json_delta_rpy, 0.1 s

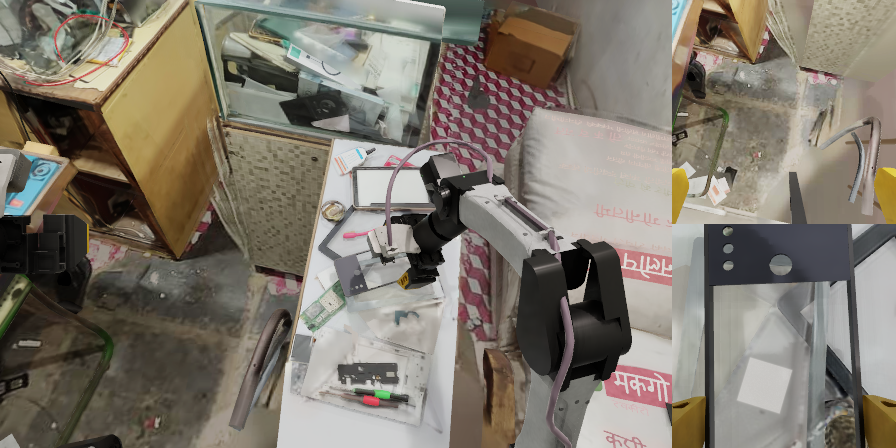R 365 -133 47, -12 47 -88, 95 30 3, 75. L 269 352 332, 49 1 -87, 1 -100 0, 94. Camera 42 -14 839, 45 0 -89, 2 -100 2

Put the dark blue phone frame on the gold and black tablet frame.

{"right": {"position": {"x": 21.3, "y": -4.8, "z": 3.3}, "rotation": {"roll": 0.3, "pitch": -0.4, "yaw": -5.9}, "grip": 0.75}}
